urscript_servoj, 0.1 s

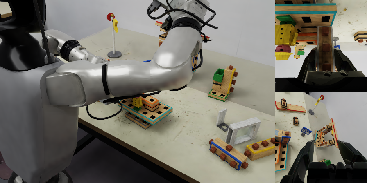R joints -98 -79 61 13 47 8 53, 381 -124 311, 59 65 -48, 76 -24 61, 49. L joints -84 31 -86 -19 62 7 -78, 302 -31 96, 71 -12 -69, 14 99 -3, 31. Camera -253 -467 541, 67 49 -55, 59 -81 0
servoj([-1.7122, -1.3714, 1.0579, 0.2316, 0.8210, 0.1426, 0.9317]) # right
rq_move(103) # right
servoj([-1.4620, 0.5404, -1.5000, -0.3396, 1.0896, 0.1299, -1.3609]) # left
rq_move(157) # left

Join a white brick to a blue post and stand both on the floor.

rq_move(100) # right
servoj([-1.4609, 0.5422, -1.5000, -0.3415, 1.0909, 0.1315, -1.3592]) # left
rq_move(255) # left
